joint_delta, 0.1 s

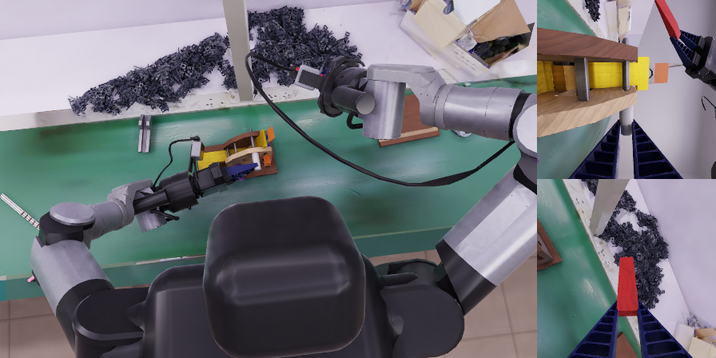R joints -113 -74 118 -116 -61 30 -72, 480 -178 243, 53 28 -80, 83 -38 42, 24. L joints -48 43 -100 -66 41 -59 -13, 326 -3 123, 28 -96 -1, 2 -1 100, 15. Camera 82 -11 1159, 20 -2 -98, -11 -99 0

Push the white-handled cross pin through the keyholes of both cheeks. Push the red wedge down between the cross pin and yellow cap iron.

R475598395601069648081476 L500500500500500500500485
